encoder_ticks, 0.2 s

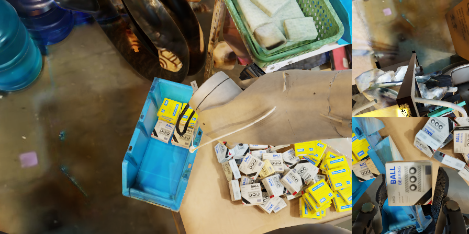R joints 41 -81 -59 -97 159 34 -35, 440 -155 179, 19 -18 -97, -87 -48 -8, 49. L joints 117 15 -147 -106 -14 11 -72, 461 341 474, 54 -14 -83, -29 -96 -3, 121. Camera 186 27 1016, 34 -9 -94, -26 -96 0
2514,1130,1380,944,3856,2434,1654,49,3376,2214,373,840,1886,2177,1233,121

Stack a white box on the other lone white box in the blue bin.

2489,1098,1411,965,3797,2416,1652,6,3376,2214,373,840,1886,2177,1233,121
